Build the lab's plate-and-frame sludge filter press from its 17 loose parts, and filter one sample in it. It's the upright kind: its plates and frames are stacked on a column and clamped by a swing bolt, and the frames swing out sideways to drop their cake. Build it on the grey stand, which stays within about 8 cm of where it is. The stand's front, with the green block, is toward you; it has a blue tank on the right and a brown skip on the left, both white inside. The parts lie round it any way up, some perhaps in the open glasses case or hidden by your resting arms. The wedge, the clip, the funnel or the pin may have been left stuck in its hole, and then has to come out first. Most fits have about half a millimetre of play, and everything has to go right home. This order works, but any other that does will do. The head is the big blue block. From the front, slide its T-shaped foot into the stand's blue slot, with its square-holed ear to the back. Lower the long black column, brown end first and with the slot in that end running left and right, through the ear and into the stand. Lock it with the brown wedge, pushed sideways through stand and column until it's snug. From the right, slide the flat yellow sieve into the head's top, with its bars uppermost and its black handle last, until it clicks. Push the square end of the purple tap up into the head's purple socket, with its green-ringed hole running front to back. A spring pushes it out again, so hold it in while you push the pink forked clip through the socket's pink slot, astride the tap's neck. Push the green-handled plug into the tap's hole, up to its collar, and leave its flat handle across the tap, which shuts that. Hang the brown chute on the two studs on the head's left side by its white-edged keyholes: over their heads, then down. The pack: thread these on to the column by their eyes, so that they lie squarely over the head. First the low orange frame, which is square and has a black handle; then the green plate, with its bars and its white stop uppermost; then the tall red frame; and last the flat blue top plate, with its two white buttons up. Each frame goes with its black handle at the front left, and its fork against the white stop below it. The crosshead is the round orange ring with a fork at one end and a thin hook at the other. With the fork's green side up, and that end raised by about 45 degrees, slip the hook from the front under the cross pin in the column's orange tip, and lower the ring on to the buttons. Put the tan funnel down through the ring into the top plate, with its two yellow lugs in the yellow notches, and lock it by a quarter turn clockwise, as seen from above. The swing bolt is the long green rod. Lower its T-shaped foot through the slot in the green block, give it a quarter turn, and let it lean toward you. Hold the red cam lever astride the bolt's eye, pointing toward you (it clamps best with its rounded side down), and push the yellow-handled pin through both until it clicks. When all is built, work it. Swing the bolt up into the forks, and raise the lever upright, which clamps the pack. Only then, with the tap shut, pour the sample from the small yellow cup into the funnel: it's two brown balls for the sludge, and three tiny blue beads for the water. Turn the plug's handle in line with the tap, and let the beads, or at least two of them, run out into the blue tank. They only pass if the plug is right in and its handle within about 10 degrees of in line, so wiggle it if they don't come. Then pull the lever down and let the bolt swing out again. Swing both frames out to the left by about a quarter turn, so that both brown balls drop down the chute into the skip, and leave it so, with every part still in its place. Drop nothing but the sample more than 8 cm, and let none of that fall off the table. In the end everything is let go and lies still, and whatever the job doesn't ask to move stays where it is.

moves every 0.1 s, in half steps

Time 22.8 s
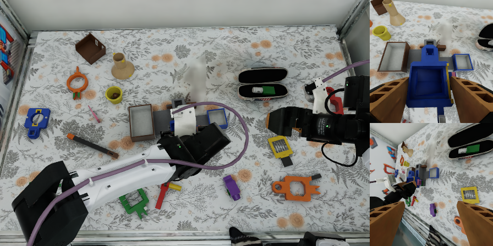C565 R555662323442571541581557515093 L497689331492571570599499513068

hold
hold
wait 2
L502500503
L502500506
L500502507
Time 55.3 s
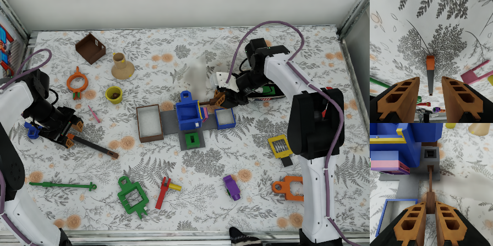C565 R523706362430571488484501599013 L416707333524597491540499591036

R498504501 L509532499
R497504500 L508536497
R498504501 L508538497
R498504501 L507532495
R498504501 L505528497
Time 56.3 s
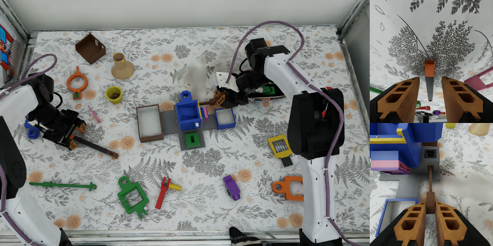C565 R523706362430571488484501599013 L417711332524597490540499592036

R498504501 L502510499
R498504501
R497504500
R498504501
R498504501
R497504502
R497504500 L500500497
R498504501 L499498496
R498504501 L499498496
R498504501 L499498496
R498504501
R496504501
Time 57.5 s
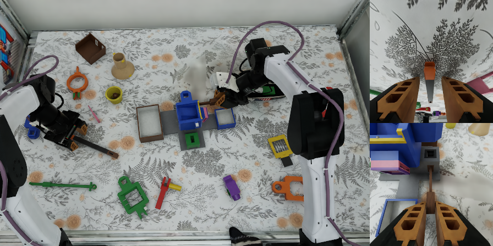C565 R523706362430571488484501599013 L417712332524597490540500592036

R497504500 L500498497502500499470
R498504501 L500498497502500499470
R498504501 L498498501502500499486
R497504500 L498498501503500500493
R497504500 L498498501503500500493
R498504501 L498498501503500500493
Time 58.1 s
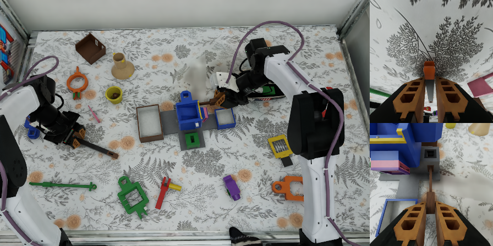C565 R523706362430571488484501599013 L417712332524596489540500592013

R498504501 L498484501
R498504501 L498468501
R498504501 L497444502
R498504501 L498420501
R498504501 L497420502
R498504501 L498430504
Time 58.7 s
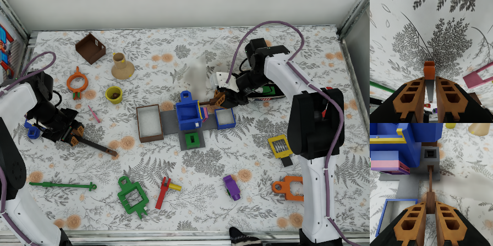C565 R523706362430571488484501599013 L417708333524597490540499592013

R497504500 L499448498
R498504501 L498460494
R498504501 L499462496
R496504501 L499462498
R497504500 L498466501
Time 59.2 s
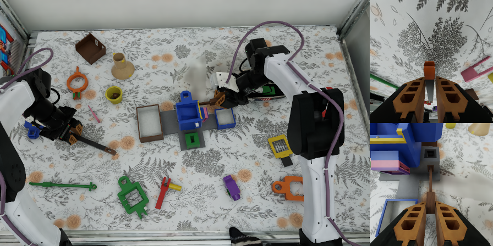C565 R523706362430571488484501599013 L417704332524597490540499592013

R498504501 L499476498
R498504501 L499490496
R498504501 L501500494
R498504501
R497504502
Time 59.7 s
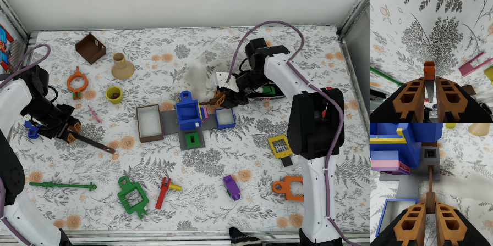C565 R523706362430571488484501599013 L417702332524597490540499592013

R498504501
R498504501
R497504502
R498504501
R497504500
R498504501
R497504500
R497504500 L517476507507512507490
R498504501 L535450514514522517490
R497504500 L551432520522532524490
R497504500 L557418525528536529490
R497504500 L552422524529534531490
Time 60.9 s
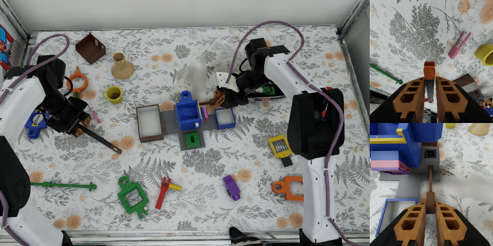C565 R523706362430571488484501599013 L427693335514599498555494583013

R497504500 L543432523528532532490
R497504500 L542438524528532532490
R497504500 L543440526529530533490
R497504500 L545436529533530533490
R497504500 L546434533536532533490
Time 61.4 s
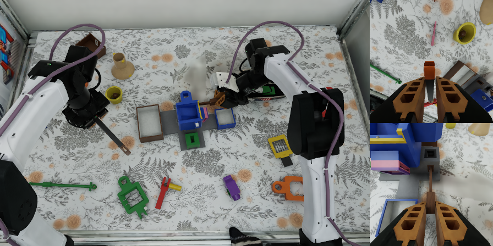C565 R523706362430571488484501599013 L438683337498599511573494568013

R497504500 L546432541540530533490
R497504500 L548430547545530532490
R497504500 L552430552548530532490
R497504500 L555426556551530530490
R497504500 L560422563554528528490
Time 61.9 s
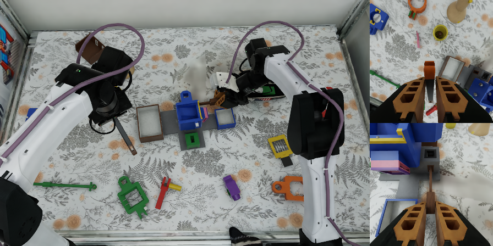C565 R523706362430571488484501599013 L450675339484594529587499550013

R497504500 L564418565559526527490
R497504500 L567416566560524526490
R497504500 L570412568562524525490
R497504500 L573408568564522521490
R497504500 L574406570566520520490
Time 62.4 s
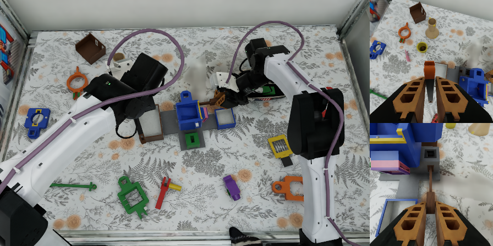C565 R523706362430571488484501599013 L464667345479581555595503531013

R497504500 L555422559554512513490
R497504500 L557424560554510510490
R497504500 L565424559554510510490
R497504500 L560434553550508508490
R497504500 L572438552550508508490
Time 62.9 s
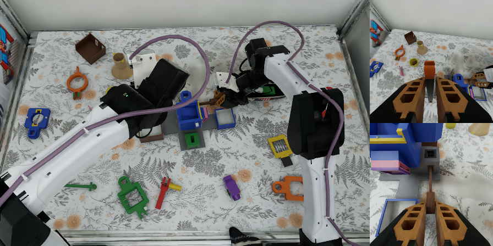C565 R523706362430571488484501599013 L475658350481565574598504521013

R497504500 L577442556552508507490
R497504500 L568452554546504506490
R497504500 L574458553546504506490
R497504500 L572460549547502503490
R497504500 L566462544543502501490
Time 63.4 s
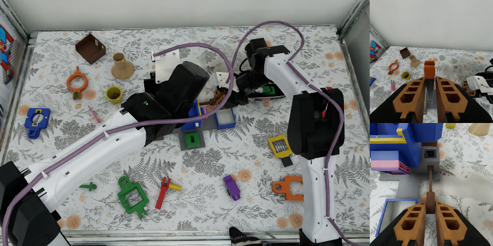C565 R523706362430571488484501599013 L487652356484547587599505515013

R497504500 L562470539539500499490
R497504500 L552482534535498497490
R497504500 L547492531530496498490
R497504500 L541496527528496497490
R497504500 L535498522525496497490
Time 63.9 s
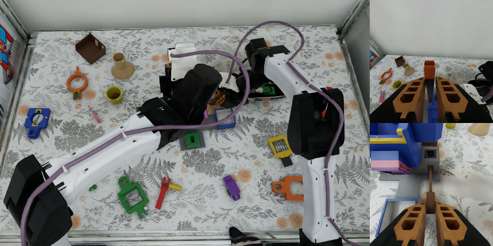C565 R523706362430571488484501599013 L495650360486535593599504513013

R497504500 L531498520522496497490
R497504500 L523506515518496497490
R497504500 L518514512515496497490
R497504500 L514520510512496496490
R497504500 L514520510510496497490
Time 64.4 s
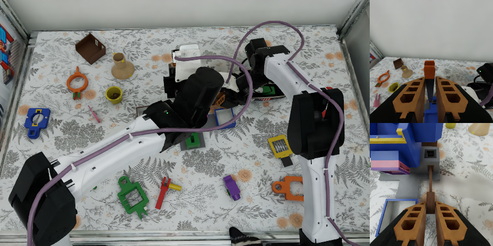C565 R523706362430571488484501599013 L497651361487531594599503513013

R497504500 L514514510510496497490
R497504500 L513510508510496497490
R497504500 L512508506510496497490
R497504500 L512508506509496499490
R497504500 L512508506508496497490
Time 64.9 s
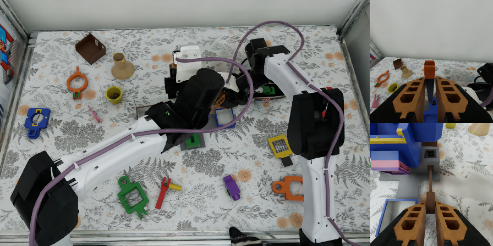C565 R523706362430571488484501599013 L497652361486530595599503514014

R497504500 L510506507508496497490
R497504500 L506500505507498495490
R497504500 L503492505508498494490
R497504500 L502488503505500494490
R497504500 L502490503
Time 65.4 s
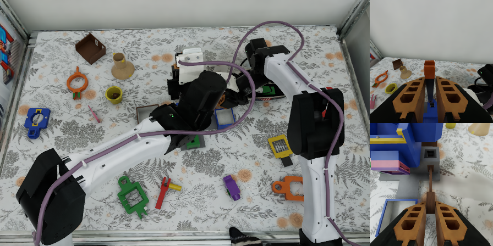C565 R523706362430571488484501599013 L498653362485527595599502515014

R497504500 L501496502
R497504500
R497504500
R497504500
R497504500 L502494496
R497504500 L506490491501500502490
R497504500 L509486489
R497504500 L510482486501500504490
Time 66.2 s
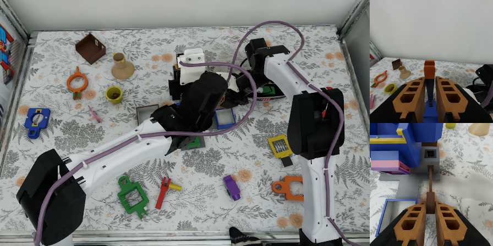C565 R523706362430571488484501599013 L499652361486526595599501514014

R497504500 L505482489
R497504500 L499484496
R497504500 L496484498
R497504500 L496484498
R497504500 L496484498
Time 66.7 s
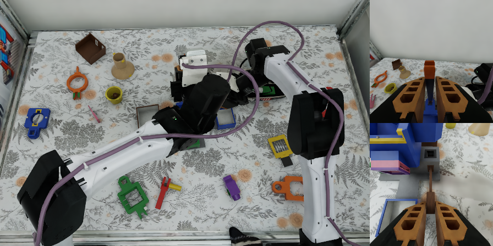C565 R523706362430571488484501599013 L500652360486526596599502514014

R497504500 L497484500
R497504500 L497484500
R497504500 L499486498
R497504500 L499494498
R497504500
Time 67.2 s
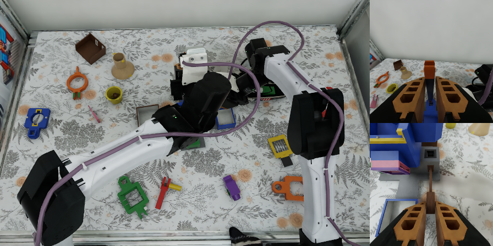C565 R523706362430571488484501599013 L500651360485526595599503515014

R497504500
R497504500 L499496498
R497504500 L500494500
R497504500 L500494500
R497504500 L500494500
R497504500 L500496500
R497504500 L500496500
R497504500 L500496500
R497504500 L500496500
R497504500 L500500500
R497504500 L500506500
R497504500 L500510500
R497504500 L500516500
R497504500 L500518500
R497504500 L500520500
R497504500 L500522500
R497504500 L499526498
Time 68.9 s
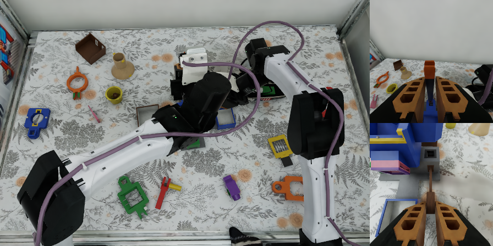C565 R523706362430571488484501599013 L500651360485526595599503515014

R497504500 L499526498
R497504500 L499526498
R497504500 L500522500
R497504500 L500522500
R497504500 L499522498
R497504500 L499522498
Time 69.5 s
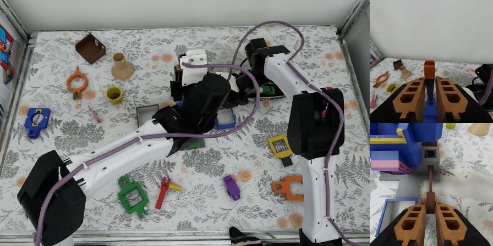C565 R523706362430571488484501599013 L499652360485526595599503515014

R497504500 L500520500
R497504500 L500510500
R497504500 L503506500
R497504500 L501506502
R497504500 L501506502
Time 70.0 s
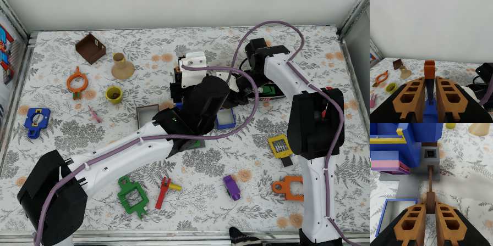C565 R523706362430571488484501599013 L499653360485525596599502515014

R497504500 L501506502
R497504500 L500506500
R497504500 L500506500
R497504500 L500506500
R497504500 L500506500
R497504500 L500504500
R497504500 L501504502
R497504500
R497504500
R497504500 L502506499
R497504500 L502508499
R497504500 L502512499498500501490
R497504500 L502514499
R497504500 L504512499497500502490
R497504500 L504512499
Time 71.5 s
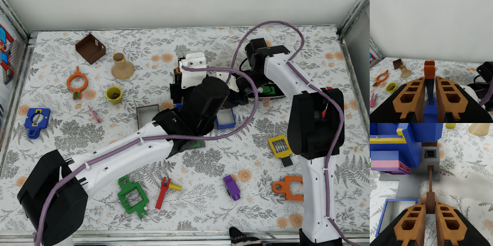C565 R523706362430571488484501599013 L499654360485526595599503515014

R497504500 L506512501
R497504500 L507510500
R497504500 L507508500
R497504500 L510508500
R497504500 L510508500
R497504500 L512508499
R497504500 L510512500
R497504500 L508516501
R497504500 L507518500
R497504500 L506522501
R497504500 L506522501
R497504500 L506522501
R497504500 L506522501
R497504500 L503520500
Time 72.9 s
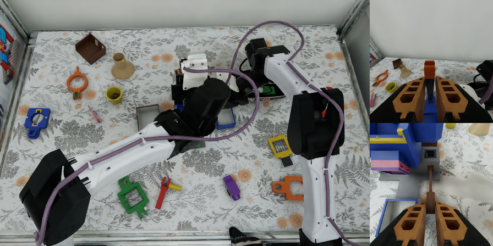C565 R523706362430571488484501599013 L500655360485526595599504515014

R497504500 L501518502
R497504500 L498510501
R497504500
R497504500
R497504500
R497504500
R497504500
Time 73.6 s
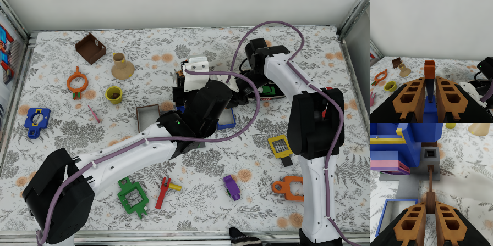C565 R523706362430571488484501599013 L500658360485527595599504515014

R497504500
R497504500
R497504500
R497504500 L498504501
R497504500 L498512501
R497504500 L498520501
R497504500 L498524501500498500490
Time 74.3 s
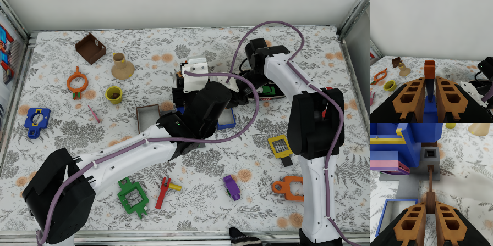C565 R523706362430571488484501599013 L500658360485526595599504515014

R497504500 L500532500
R497504500 L501540502
R497504500 L501548502
R497504500 L501556502
R497504500 L504564502
